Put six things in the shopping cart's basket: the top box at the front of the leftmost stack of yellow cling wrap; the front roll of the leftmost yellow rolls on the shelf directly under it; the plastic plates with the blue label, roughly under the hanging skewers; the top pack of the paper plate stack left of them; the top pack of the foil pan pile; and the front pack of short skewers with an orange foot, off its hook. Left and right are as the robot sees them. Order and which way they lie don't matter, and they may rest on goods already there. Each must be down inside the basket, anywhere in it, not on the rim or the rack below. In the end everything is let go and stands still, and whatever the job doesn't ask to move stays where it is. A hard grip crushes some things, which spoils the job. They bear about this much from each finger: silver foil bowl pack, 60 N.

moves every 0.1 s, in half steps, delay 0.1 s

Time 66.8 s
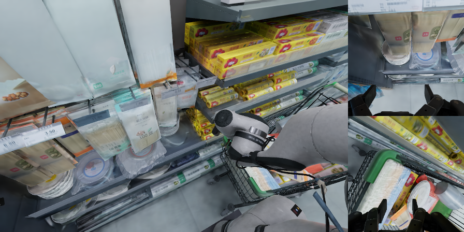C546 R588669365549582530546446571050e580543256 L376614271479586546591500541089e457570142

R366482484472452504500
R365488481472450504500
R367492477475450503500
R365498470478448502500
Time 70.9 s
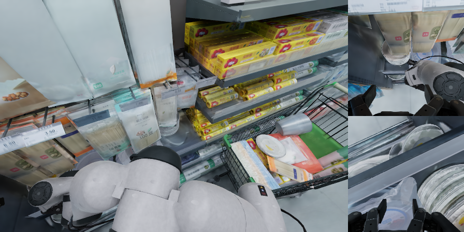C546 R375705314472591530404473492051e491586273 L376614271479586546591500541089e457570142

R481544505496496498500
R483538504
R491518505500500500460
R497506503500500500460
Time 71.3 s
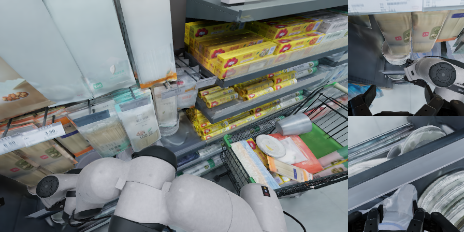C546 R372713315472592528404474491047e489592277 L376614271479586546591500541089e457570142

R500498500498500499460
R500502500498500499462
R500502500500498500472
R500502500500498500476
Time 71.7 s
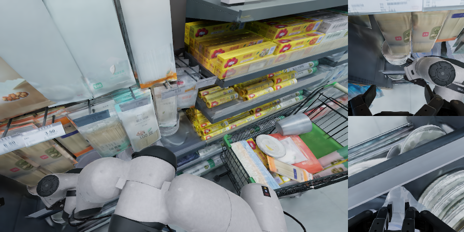C546 R372712315472592528404474490024e489592277 L376614271479586546591500541089e457570142

R507484499500500500476
R518468499500500500476
R524456499
R525458497
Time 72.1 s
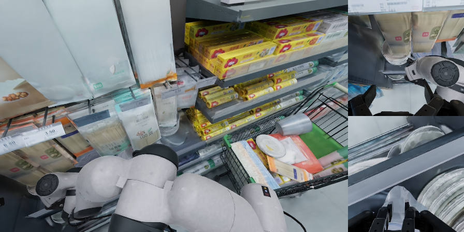C546 R374707315472592527404474490024e491589277 L376614271479586546591500541089e457570142

R513480499
R504496500
hold
hold
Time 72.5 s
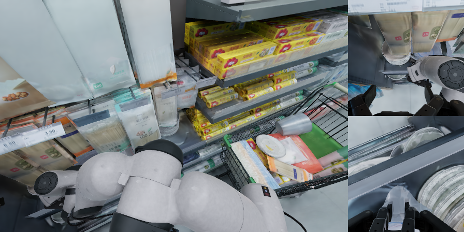C546 R376705315472592527404474490024e493584277 L376614271479586546591500541089e457570142

hold
hold
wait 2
R518486494503498497490
R534474490506494496490
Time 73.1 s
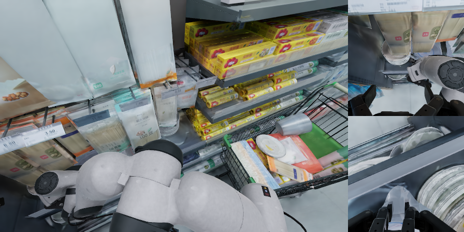C546 R376704315472592528404474489024e494582276 L376614271479586546591500541089e457570142

R562450480511488494490
R577438476513486495490
R583430478514486493490
R580426484514486493490
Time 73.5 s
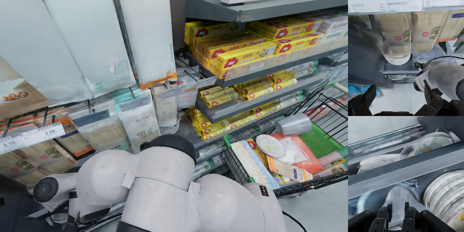C546 R390692311474591533404481478024e503570271 L376614271479586546591500541089e457570142

R572420493515486491490
R571418497513486490490
R565414499513486490490
R564412498513486490490
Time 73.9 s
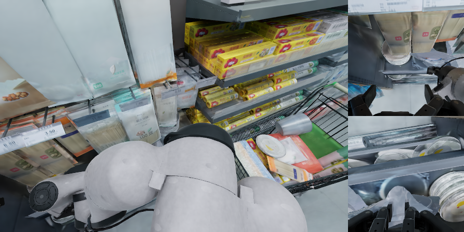C546 R403675310476589540407490466024e517556267 L376614271479586546591500541089e457570142

R556410495510490491490
R549406492508492492490
R547406491505496493490
R552410489503500493490
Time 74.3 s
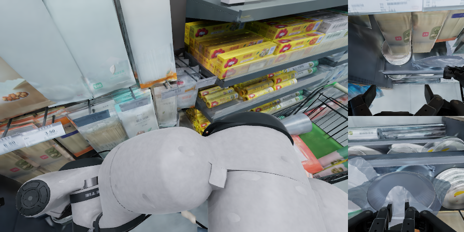C546 R414656310478587544408497460024e534547265 L376614271479586546591500541089e457570142

R575430492500512494490
R593446495496522494490
R621468500493532495490
R633474503493540497490
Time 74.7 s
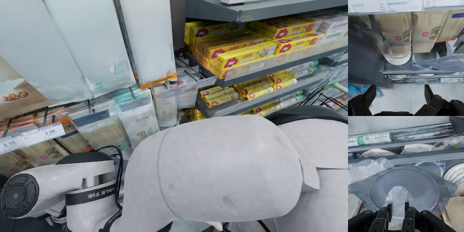C546 R432643310488588545403500474024e551543263 L376614271479586546591500541089e457570142

R641478509493540497490
R638478512493538497490
R637478520494536500490
R635478524496536500490e599510470
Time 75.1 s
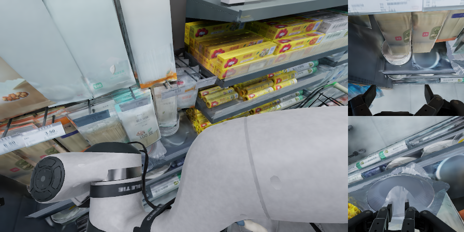C546 R461639313503590543400502503024e571542261 L376614271479586546591500541089e457570142

R634480527496534500490e597518464
R633478529496532498490
R630476530498532499490
R632478531497532501490
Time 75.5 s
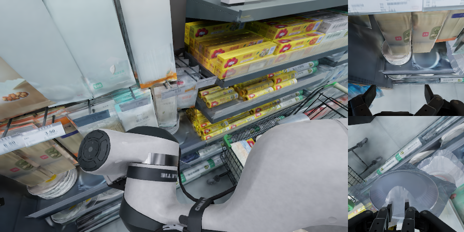C546 R488634320514591539404503528024e590546255 L376614271479586546591500541089e457570142

R633480535497528501490
R633484535497526501490
R633486535499524502490
R631488533500522500490
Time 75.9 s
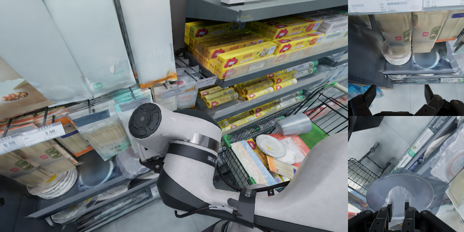C546 R516630327521592534412502548024e605555246 L376614271479586546591500541089e457570142

R633492534498520499490
R631496533497518501490
R631498535499514502490
R633500534500512500490
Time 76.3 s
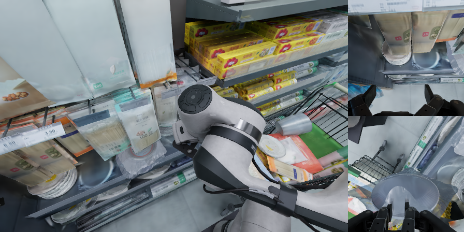C546 R544628335525592530420503560024e615565235 L376614271479586546591500541089e457570142

R633504534500512500490
R631506535499510502490
R631510533499508502490
R631512533499506502490
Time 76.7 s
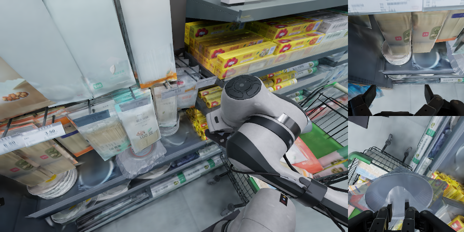C546 R572629342527592527426502567024e618575224 L376614271479586546591500541089e457570142

R631512535500506500490
R628510536500506500490
R629514534500506500490
R631516535500506500490
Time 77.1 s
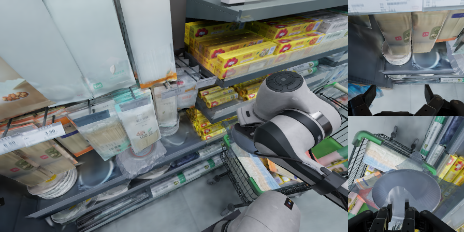C546 R600631348529592525430503571024e618579218 L376614271479586546591500541089e457570142

R633518535502506501490
R631520535502508501490
R629524534502508501490e500486515
R629526534501508498490e503482523
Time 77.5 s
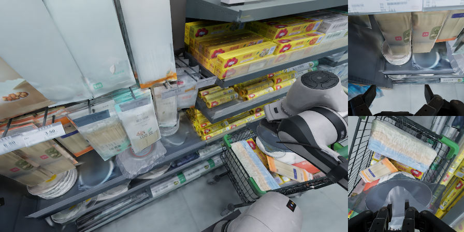C546 R628636354530592524434502575024e618579218 L376614271479586546591500541089e457570142

R630528532503508497490
R628532531503508497490
R628538531504508500490
R628538531505510498490
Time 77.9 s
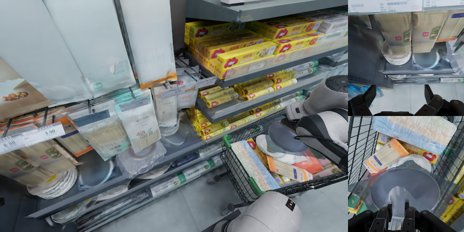C546 R655642359534591524440501580024e621579223 L376614271479586546591500541089e457570142

R613544530505508498490
R598552525503506497490
R563564520e523510533
R541570517503502499490e521510528
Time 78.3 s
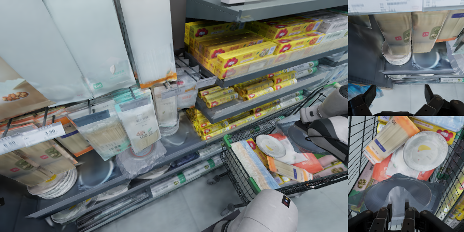C546 R676653363536590524445500583024e626581230 L376614271479586546591500541089e457570142

R499580502500502500490
R480584490
R447582472498500504490
R431576458
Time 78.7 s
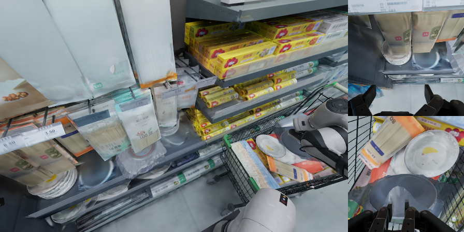C546 R673670361536591522446501584024e628583231 L376614271479586546591500541089e457570142

R429572453500498504490
R433572459500498504490
R446576469
R452578476499500502490
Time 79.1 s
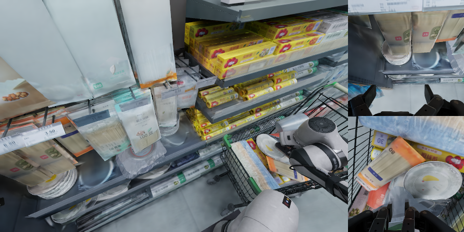C546 R660685352533592522445500584024e627585226 L376614271479586546591500541089e457570142

R455582477499500502490
R458582481498500504490
R467566486
R474550489
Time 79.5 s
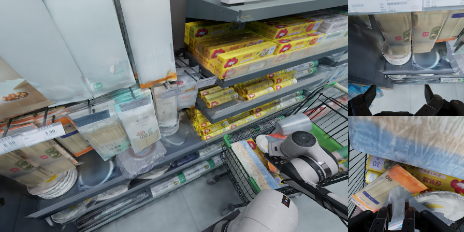C546 R652701347532593520445501584024e629589226 L376614271479586546591500541089e457570142

R486522496502500501526
R492508499501500503526
R498498504499500502526
R497500501499500502518
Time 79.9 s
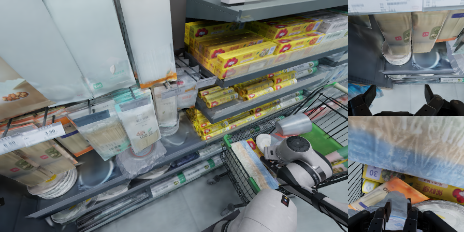C546 R651704346532593521445500584040e630591226 L376614271479586546591500541089e457570142

R495500502500500500510
R496502500
hold
hold
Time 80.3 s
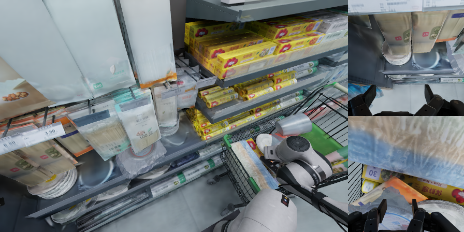C546 R650704346532593520445500584050e630590226 L376614271479586546591500541089e457570142

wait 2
R493480497
R486460492
R482422482499502508500
R480398475498502514500
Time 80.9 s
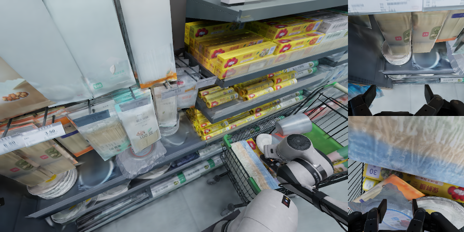C546 R648697346530593521446499584050e626587223 L376614271479586546591500541089e457570142

R482388475496506524500
R478398474494510530500
R459406468488522540500
R441406458483532547500
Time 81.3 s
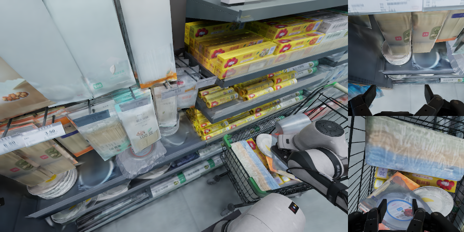C546 R643676340512598516456491590050e618582216 L376614271479586546591500541089e457570142

R420406452475538550500
R415404458472542551500
R410392478463546554500
R408378497456550555500
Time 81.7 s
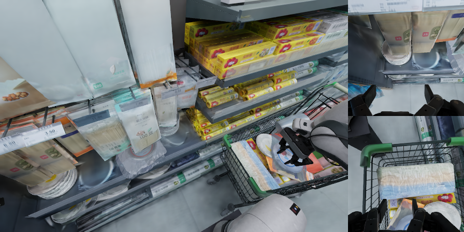C546 R626657331476597498490500599050e616577219 L376614271479586546591500541089e457570142

R411366517449550555500
R412364524447550554500
R417370528450550553500
R418372535448550552500
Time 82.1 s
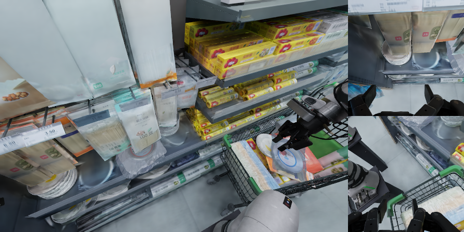C546 R607629335437575481520539590050e617568235 L376614271479586546591500541089e457570142

R419392540447552550500
R418408542447554545500
R417436544446558541500
R416450545445560538500
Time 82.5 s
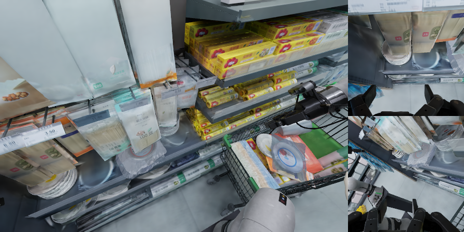C546 R590609344411543488530578555050e614562241 L376614271479586546591500541089e457570142

R415474547445560534500
R414484546442560530500
R415500549442562526500
R417510550442562526500
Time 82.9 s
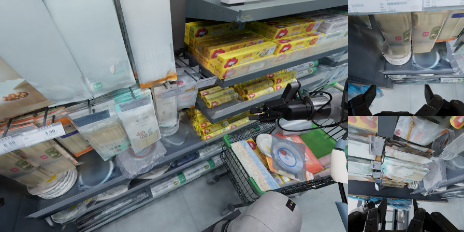C546 R573606354404522516523597503050e604557235 L376614271479586546591500541089e457570142

R418522551441562523500
R420528551439560522500
R422536552438560520500
R423542550439560518500
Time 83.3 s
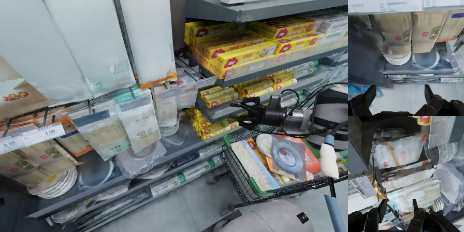C546 R557612364414521546496588453050e591554225 L376614271479586546591500541089e457570142

R422550552439560518500
R421552554437560522500
R424558559438558524500
R422564563437556526500
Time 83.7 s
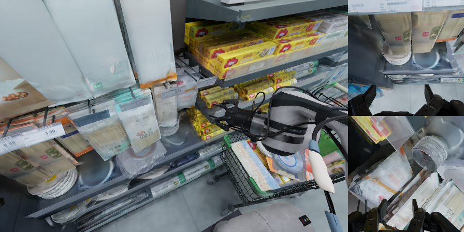C546 R542623375434535566458555428050e583551228 L376614271479586546591500541089e457570142

R426574569441554532500
R430576570447552534500e428448643
R437592578455550542500e410462653
R438602581460548549500
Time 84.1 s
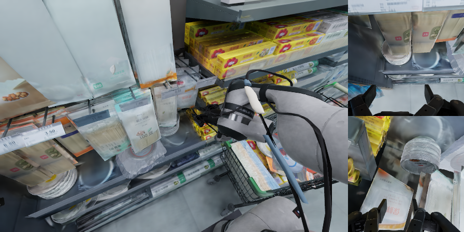C546 R526640388448548570423509437050e573544254 L376614271479586546591500541089e457570142

R451622588479542556494
R459630589493538560494
R475618576499532554494
R478598563499524543500
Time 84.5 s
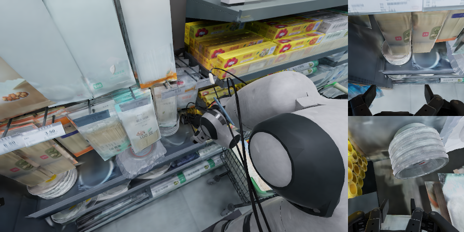C546 R518666404451535579414467461044e556546284 L376614271479586546591500541089e457570142

R480558544500516530500
R490542530501512520500
R496520514501506509500
R501504507
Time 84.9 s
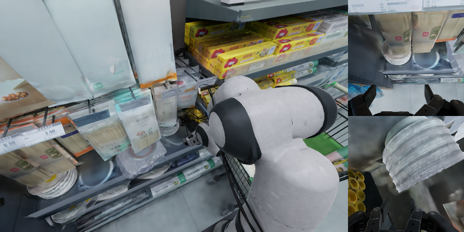C546 R514675411452527583418453468043e548553299 L376614271479586546591500541089e457570142

R504498502
R504500500
hold
hold
